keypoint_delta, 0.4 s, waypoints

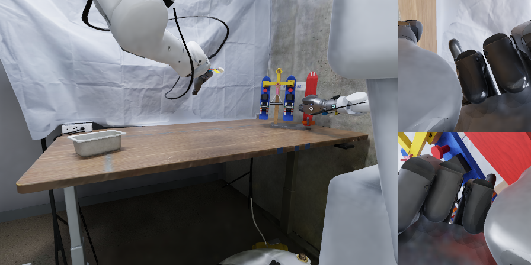R 605 73 1167, 33 -38 87, 93 -1 -36, 64, tips -78 -129 221, -77 -206 222, -31 -144 124, -10 -148 122, 4 -150 111. L -20 -2 939, -49 58 65, 26 -61 75, 36, tips -53 139 227, -51 184 228, -23 143 133, -3 147 129, 11 154 117. Camera 228, 0 20 98, 100 0 0

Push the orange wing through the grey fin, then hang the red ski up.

R496499488495501503506500498t499502500i499498500 L500500500501498503499503497t500500500i500499500m500500500
